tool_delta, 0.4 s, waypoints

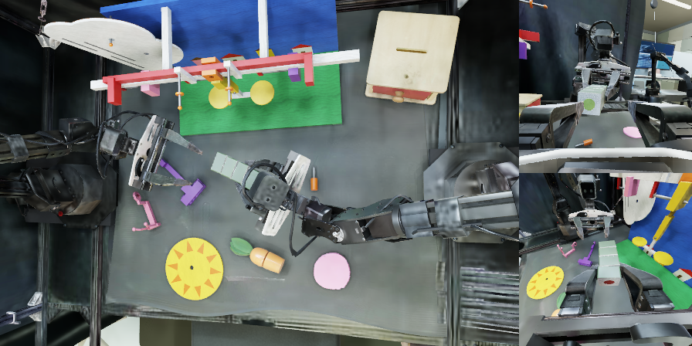R -187 677 30, -84 35 41, 44 1 90, 38. L -293 673 47, 94 -17 -31, -33 -8 -94, 54. Camera 875, -23 97 5, 97 23 0

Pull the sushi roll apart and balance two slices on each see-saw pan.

R503498500501501499462 L496478508487517505501
